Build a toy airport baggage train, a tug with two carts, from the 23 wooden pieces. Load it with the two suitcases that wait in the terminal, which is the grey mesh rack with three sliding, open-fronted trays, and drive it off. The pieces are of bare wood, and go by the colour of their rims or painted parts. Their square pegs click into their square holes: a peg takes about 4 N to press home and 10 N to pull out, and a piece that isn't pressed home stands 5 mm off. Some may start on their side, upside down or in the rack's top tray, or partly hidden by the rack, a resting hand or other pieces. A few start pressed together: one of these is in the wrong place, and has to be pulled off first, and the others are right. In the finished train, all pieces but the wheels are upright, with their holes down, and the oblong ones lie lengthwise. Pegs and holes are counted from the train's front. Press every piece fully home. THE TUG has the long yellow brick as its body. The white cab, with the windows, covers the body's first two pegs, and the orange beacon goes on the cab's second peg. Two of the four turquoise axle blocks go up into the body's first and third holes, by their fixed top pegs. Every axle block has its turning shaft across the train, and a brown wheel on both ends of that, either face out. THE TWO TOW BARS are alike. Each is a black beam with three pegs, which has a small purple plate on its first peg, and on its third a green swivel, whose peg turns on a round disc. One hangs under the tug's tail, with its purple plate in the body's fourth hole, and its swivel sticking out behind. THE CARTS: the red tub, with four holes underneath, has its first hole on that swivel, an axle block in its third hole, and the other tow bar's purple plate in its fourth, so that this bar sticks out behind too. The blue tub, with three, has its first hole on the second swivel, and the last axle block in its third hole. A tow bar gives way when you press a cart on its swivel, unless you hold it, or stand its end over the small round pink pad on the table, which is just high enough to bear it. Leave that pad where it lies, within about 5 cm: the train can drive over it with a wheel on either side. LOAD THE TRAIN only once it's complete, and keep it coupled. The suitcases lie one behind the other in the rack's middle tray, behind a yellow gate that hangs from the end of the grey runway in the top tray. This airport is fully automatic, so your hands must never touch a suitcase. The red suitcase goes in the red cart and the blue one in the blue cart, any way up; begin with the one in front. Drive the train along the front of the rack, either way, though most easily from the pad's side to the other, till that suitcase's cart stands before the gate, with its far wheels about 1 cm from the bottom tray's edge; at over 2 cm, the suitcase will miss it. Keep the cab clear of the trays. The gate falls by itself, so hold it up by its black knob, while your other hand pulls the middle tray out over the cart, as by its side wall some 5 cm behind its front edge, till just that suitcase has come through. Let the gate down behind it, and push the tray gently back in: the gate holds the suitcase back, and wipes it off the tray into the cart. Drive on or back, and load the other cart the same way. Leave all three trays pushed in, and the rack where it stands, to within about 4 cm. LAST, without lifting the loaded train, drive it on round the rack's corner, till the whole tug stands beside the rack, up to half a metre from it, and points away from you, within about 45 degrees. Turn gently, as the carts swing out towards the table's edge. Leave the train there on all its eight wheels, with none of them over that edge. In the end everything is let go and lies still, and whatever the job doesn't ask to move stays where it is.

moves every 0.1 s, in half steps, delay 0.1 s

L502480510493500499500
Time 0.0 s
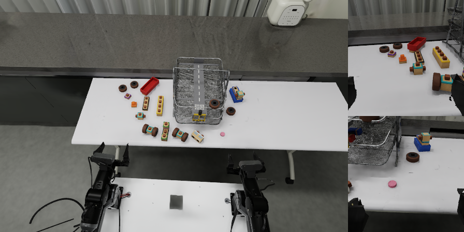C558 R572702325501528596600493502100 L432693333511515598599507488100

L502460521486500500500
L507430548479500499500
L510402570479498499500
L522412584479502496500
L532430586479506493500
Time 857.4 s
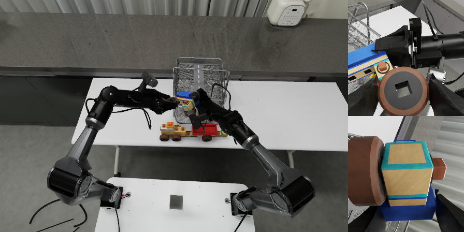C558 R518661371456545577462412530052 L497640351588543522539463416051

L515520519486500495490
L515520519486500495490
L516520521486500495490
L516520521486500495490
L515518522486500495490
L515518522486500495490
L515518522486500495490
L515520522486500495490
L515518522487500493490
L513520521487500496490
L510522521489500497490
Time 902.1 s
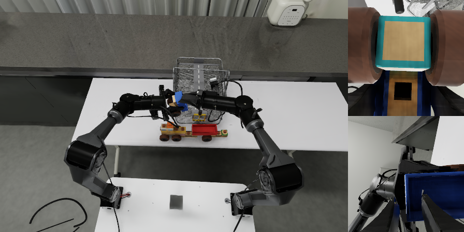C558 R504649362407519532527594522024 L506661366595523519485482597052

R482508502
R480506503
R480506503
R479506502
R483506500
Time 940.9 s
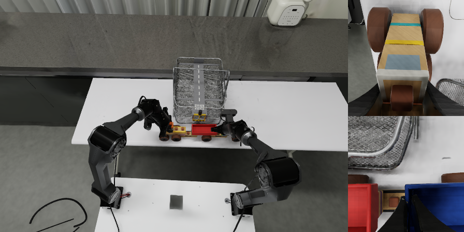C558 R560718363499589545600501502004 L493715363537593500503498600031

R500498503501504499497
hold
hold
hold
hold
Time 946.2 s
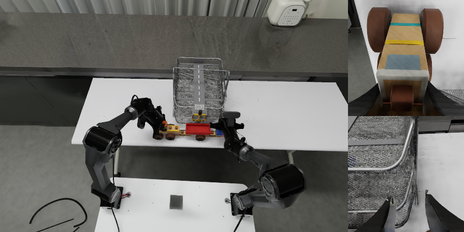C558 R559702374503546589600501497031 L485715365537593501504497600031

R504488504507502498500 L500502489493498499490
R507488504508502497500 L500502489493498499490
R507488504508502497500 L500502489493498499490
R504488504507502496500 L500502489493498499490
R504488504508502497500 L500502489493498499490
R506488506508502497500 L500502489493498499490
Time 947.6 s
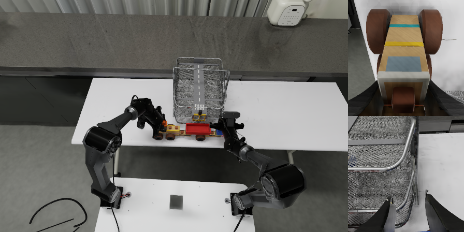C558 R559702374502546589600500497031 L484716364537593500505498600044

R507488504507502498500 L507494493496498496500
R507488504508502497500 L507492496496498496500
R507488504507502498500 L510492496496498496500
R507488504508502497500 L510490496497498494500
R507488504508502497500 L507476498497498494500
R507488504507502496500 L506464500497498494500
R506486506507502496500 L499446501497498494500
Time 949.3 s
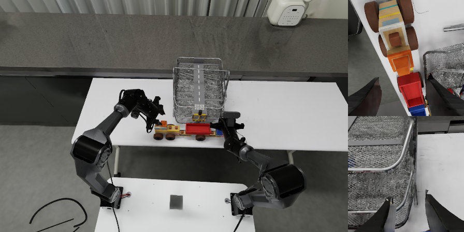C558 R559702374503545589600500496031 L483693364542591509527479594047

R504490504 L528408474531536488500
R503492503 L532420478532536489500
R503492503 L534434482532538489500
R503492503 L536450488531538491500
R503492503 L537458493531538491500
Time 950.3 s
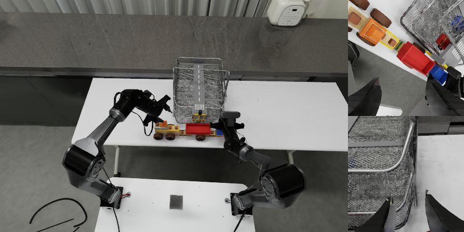C558 R559701374503545589600500497032 L490679360550585517569449551047

R503492503 L541458500537534491500
R503494503 L540458499537534491500
R504494501 L540458499537534491500
R504494501 L540458499538534492500
R504494501 L540456499538534492500
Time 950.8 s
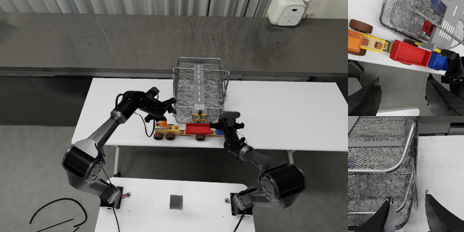C558 R559701374503544590600499497032 L494677360554582520579442523047

R504494501 L540456499538534492500
R504494501 L538456498539534491500
R504494501 L537454499539532491500
R504494501 L538452500539532491500
R504496501 L538452500539532491500
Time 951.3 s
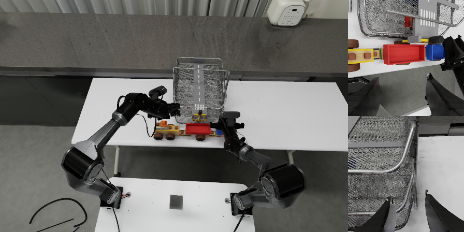C558 R559701374503544590600499497032 L498675359558578523581443489047

R503496500 L540450499541532492500
L538448498541530492500
L537448499542530490500
L537448499542530490500
L537446499542530490500
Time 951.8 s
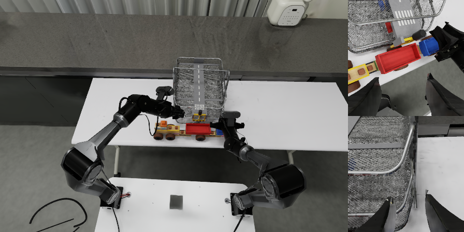C558 R559701374503544590600499497032 L503673358562574526576451457047

L540452502542528490500
L544456506544528489500
L553472514545528488500
L560484524545528488500
L562500531544524489500
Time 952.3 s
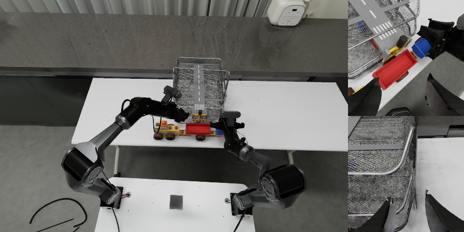C558 R559700374503543590600499497032 L508672358567568528563467430047

L559508534542520490500
L545496529531512491500
L537492527528508491500
L533490526525506491500
L532490525527506492500
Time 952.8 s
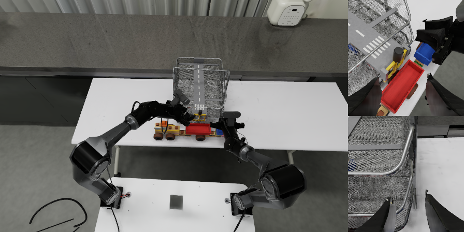C558 R559700374503543590600499497032 L516679362571563531551484415047

L529488522524504492500
L523478516517500491500
L519476515512498490500
L519476515512498490500
L519480515514500491500
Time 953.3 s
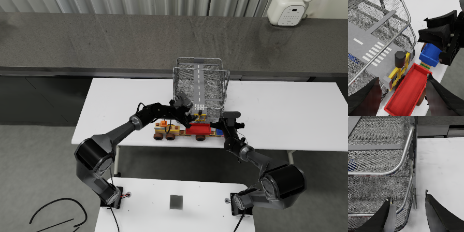C558 R559700374503543590600499497032 L518682365571562533546495411047

L519480515515500493500
L517480517515498493500
L514476514511496491500
L514470511508496488500
L513466510505496489500
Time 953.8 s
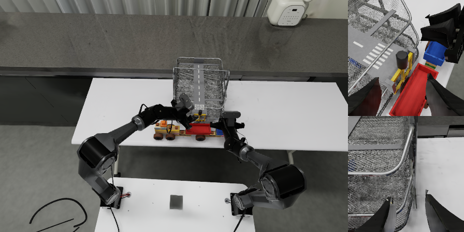C558 R559700374503543590600499497032 L520685366571561535543501410047

L512464508504496487500
L512466508503494489500
L512464508503494489500
L510464507503494489500
L510464507505494489500
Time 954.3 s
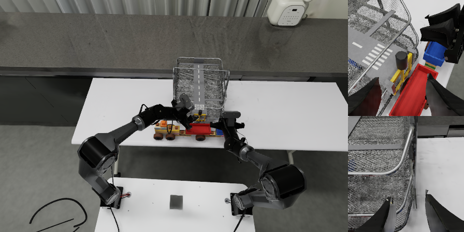C558 R559700374503543590600499497032 L520685366572561535543501410047

L512464508505494489500
L510464507505496489500
L510464507504496490500
L510464507504494490500
L510464507503494489500
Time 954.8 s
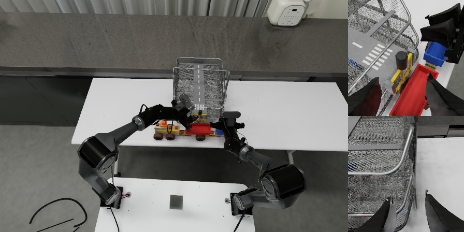C558 R559700374503543590600499497032 L520686366571561535543502410047

L510464507504496490500
L510464507505496489500
L510462507505496489500
L510464507504496490500
L509464508503494489500
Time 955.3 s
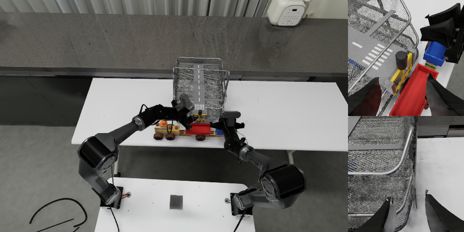C558 R559700374503543590600499497032 L520686366571561535543502410047

L509464508503494489500
L510464507504494490500
L510464507504494490500
L509464508504496490500
L510462510505496489500
L512462508505496489500
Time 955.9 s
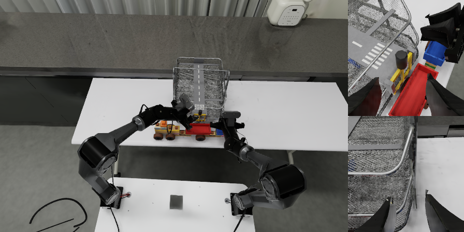C558 R559700374503543590600499497032 L520686366571561535543501410047

L512462508505496489500
L510462510504494487500
L509462508503494489500
L509462508503494489500
L509464508503494489500
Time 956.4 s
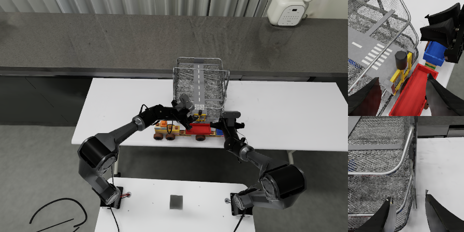C558 R559700374503543590600499497032 L520686366571561535543502410047

L509464508505496489500
L509462508505496489500
R500502506 L513458512504494487500
R502504510 L519454515504492487500
R502504513 L522450518504492484500
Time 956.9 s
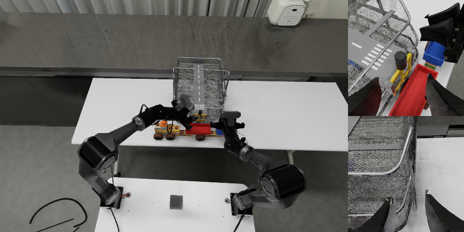C558 R560700374504543590600499496032 L520686366572560535543502410047

R500504514 L520450516505492486500
R498504517 L520454516505494486500
R496504521 L523458516505494486500
R495504520 L522460515505494489500
R496500516 L519458512505494489500
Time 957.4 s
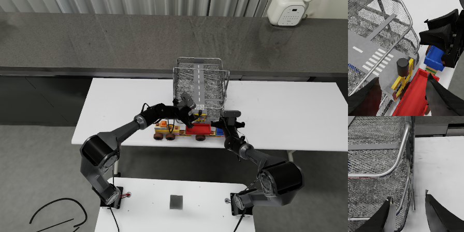C558 R560702376504544590600499496032 L522685368572560535544501410047

R496498510 L516456510507494487500
R496496507 L513456510507496487500
R496498507 L512456511507496487500
R496498507 L513456510505494489500
R496496507 L510456510504494487500
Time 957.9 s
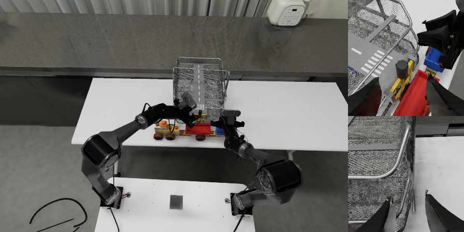C558 R560702377504544590600499496032 L523685368572560535544501410047

R496496507 L510456510504494487500
R496496507 L512456508507496487500
R496496507 L510456510507494487500
R496496507 L510456510505494489500
R496496507 L510456510505494489500
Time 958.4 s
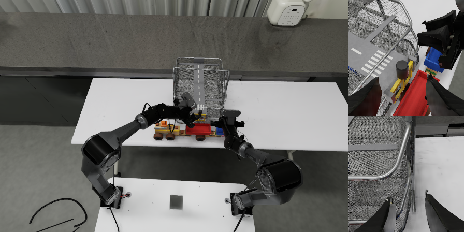C558 R560702377504544590600499496032 L523685368572560535544501410047

R496498504 L512456508505494489500
R497500503 L512456508505496489500
R497500503 L512456508507496487500
R497500503 L512456508507496487500
R497500503 L512456508505496489500
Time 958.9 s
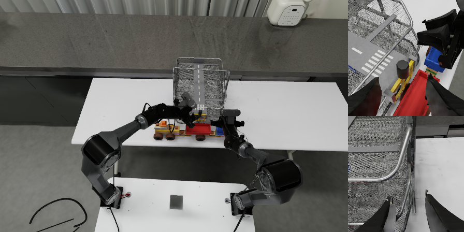C558 R560702377504543590600499496032 L523685368572560536544501410047

R497500503 L512456508504494487500
L510456510504494487500
L510456510505496489500
R497498503 L512458508505496489500
L512458508505496489500
L510458510505496489500
L512456508505496489500
L512456508505494489500
L512456508505494489500
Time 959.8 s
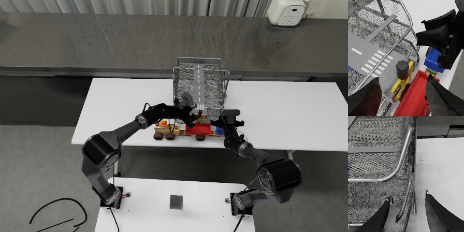C558 R560702378504543590600499496032 L523685368572560536544501410046

L512456508505496489500
L512456508507496487500
L512456508507496487500
L510456510507496487500
L510456510504494487500
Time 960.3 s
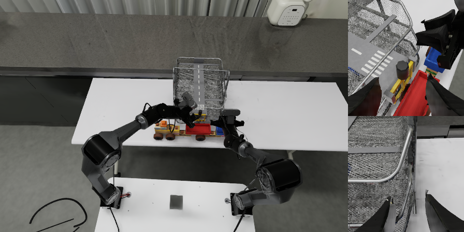C558 R560702378504543590600499496032 L523685368572560535544501410046

L509456508504494487500
L509458508504494487500
L509456508505494489500
L509456508505494489500
L509458508505494489500
L510456510505496489500
L510456510505496489500
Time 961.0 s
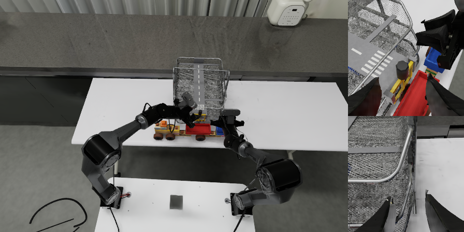C558 R560702378504543590600499496032 L523685368572560536544500410046

L509456508505496489500
L509458508505496489500
L509458508505496489500
L510458507505496489500
L510458507505496489500
L509456508505496489500
L509458508505496489500
L509458508505494489500
L509458508505496489500
L509456508505496489500
L509458508505496489500
L510458507505494489500
L510458507505496489500
L509458508505496489500
L509458508505496489500
L509458508505494489500
L509456508505494489500
L509456508505496489500
R500504508 L514450511507494484500
R500508517 L517444514509494481500
R502512530501502501500 L522458515508494483500
R506512534 L523472516507494487500
R508508527 L522476515505494489500
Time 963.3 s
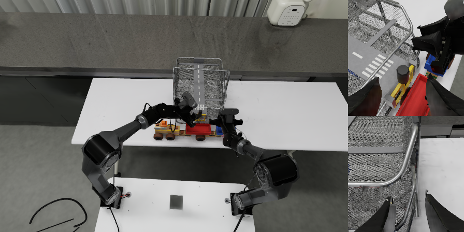C558 R559704381503544590600499497032 L524685369573558536544501410046

R506504520 L524474515505496489500
R507502515 L527468515505496489500
R509500514 L529464516507494487500
R509500511 L527462515505494486500
R507498507 L522458515507494487500
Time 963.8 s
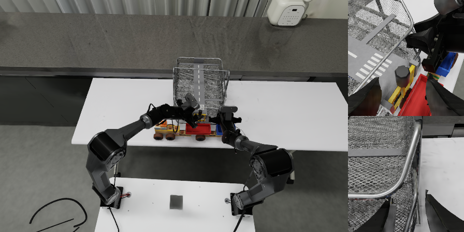C558 R559706385503544590600499497032 L527689370572559536544501410046

R507496504 L522456515505494486500
R509494503 L524456515507496487500
R509492503 L524458515507496487500
R509492503 L522456512507496487500
R507494501 L516452510507494487500
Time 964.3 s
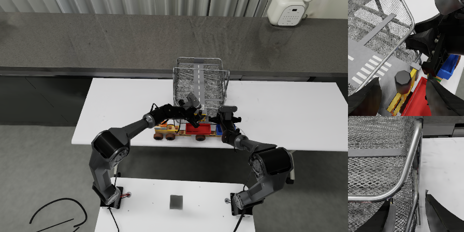C558 R559706385503544590600499497032 L529691371572559536544501410046

R507494501 L514448508505494486500
R507494501 L514446508505494486500
R507494501 L513446507507496487500
R507492501 L513448507507496487500
R507492501 L513448507507496487500
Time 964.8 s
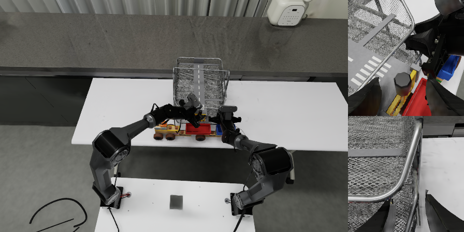C558 R559706385503544590600499497032 L529691372572559536544501410046

R507492501 L513448507507496487500
R507494501 L513448507505494486500
R507494501 L512448508505494486500
R507494501 L512448508505494486500
R507492501 L512450508507496487500
R507492501 L512450508507496487500
R506492500 L512450508507496487500
R506494500 L512450508505494486500
R506494500 L512450508505494486500
R506494500 L510450507504494487500
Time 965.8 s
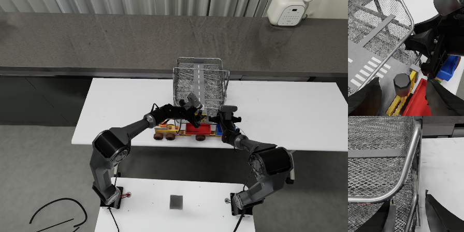C558 R560706385503544590600499497032 L529691372573559536544501410046

R506494500 L510450507505494489500
R506494500 L510450507505494489500
R506494500 L510450507507496487500
R506494500 L512450508507496487500
R504494498 L512450508507496487500
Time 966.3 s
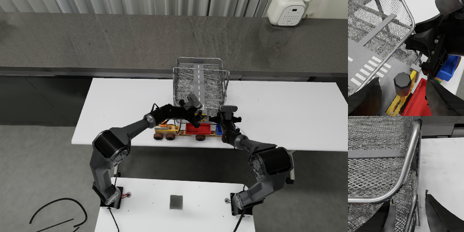C558 R560706385504544590600499496032 L529691372572559536545500410046

R504494498 L510450507507496487500
R503494500 L510450507507496487500
R503494500 L510450507505496489500
R504494498 L510450507505494489500
R504494498 L510450507505494489500
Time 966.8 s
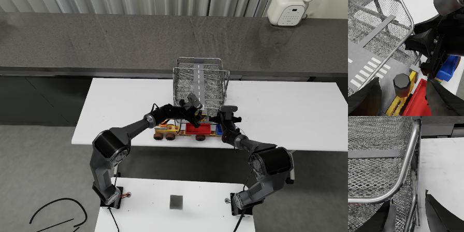C558 R560706385504544590600499496032 L529691372572559536544501410046

R503494500 L510450507507496487500
R503494500 L512450508507496487500
R503494500 L512450508507496487500
R503494500 L510450507507494487500
R503494500 L510450507507494487500
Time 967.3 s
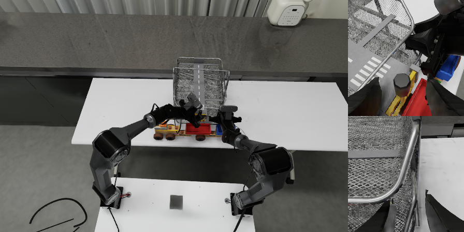C558 R560706385504544590600499496032 L529691372572559536544501410046

R503496500 L512446508507496487500
R503494500 L512444508504496487500
R501496499 L510440510504496487500
R501496499 L509440511505494489500
R501496499501500499468 L507444510505496489460
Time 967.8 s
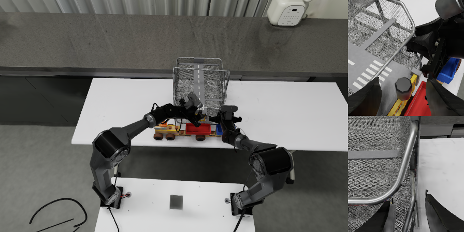C558 R560706385504544590600499496032 L530690372572558537545501411046

R501496499501500499468 L507448507505496489460
R501498499501500499483 L509448505505498489469
R499498499501498499492 L509450505505496489484
R499498499501498499492 L509450505505496489484
R499498499501498499492 L509450505505498489484
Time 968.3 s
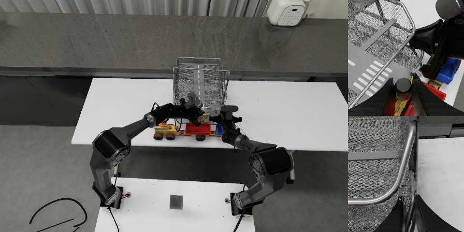C558 R561706386504543590600500495009 L530690372572558537545501411017

L507450507505498489490
L509450505505498489490
L509450505505496489490
L509450505505496489490
L507450507505498489490
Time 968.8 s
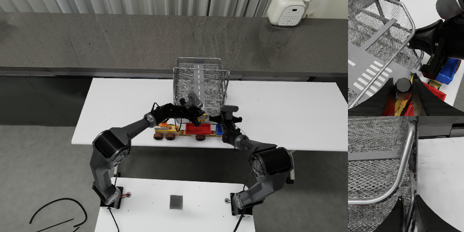C558 R561706386504543590600501495009 L530689372572558537545501411017

L507450507505498489490
L507450507505498489490
L507450507505496489490
L507450507505496489490
L507450507505496489490
L507450507505498489490
L507450507505498489490
L507450507505498489490
L507450507505496489490
L507450507505496489490
L507450507505496489490
L507450507505498489490
L507450507505498489490
L507450507505498489490
L507450507505496489490
L507450507505496489490
L507452507505496489490
L507450507505498489490
L507450507505498489490
L507450507505496489490
L507442507505496489490
L506434506505496489490
L509424503505498489490
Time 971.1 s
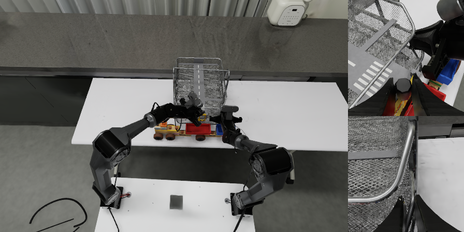C558 R561706385504543590600501495009 L530689372572558537545501411017

L508416500507500487490
R498502493 L507414498507500487490
R495506485497500503492 L507412498507498487490
R495508473 L507418498507498487490
R495512465 L506426497507498487490
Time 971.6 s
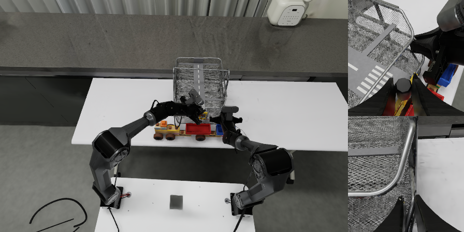C558 R561706384504543590600500496009 L530685372572559536545500411016

R493512463496500502492 L506434497507498487490
R495514465 L506438500507498487490
R495514465 L506438500507498487490
R495516462 L506438500507498487490
R495516462 L507438498507498487490
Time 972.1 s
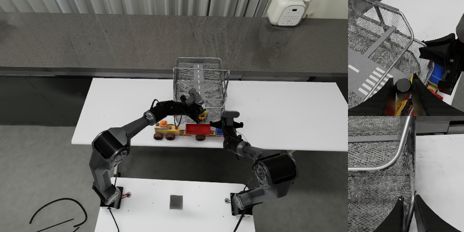C558 R561706377504543590600500496009 L531684372572559536545501411016

R495518462493500502492 L507438498508498486490
R493518463493500502492 L506438500508498486490
R495520465493500502492 L506438500507498487490
R495520473493500502492 L506438500505498486490
R494520478493500502492 L507438498505498486490
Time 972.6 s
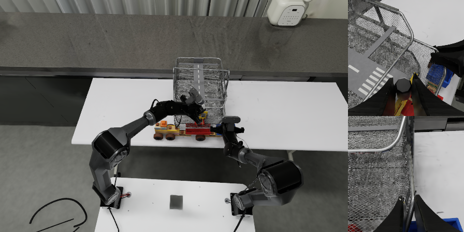C558 R560706371504543590600500495009 L531684372572559536545501411017

R494520478493500502492 L507438498508498486490
R494520478493500502492 L507438498505498486490
R495520479493500502492 L506438500505498486490
R494520480493500502492 L506438500507498484490
R494522478492500500492 L507438498505498486490
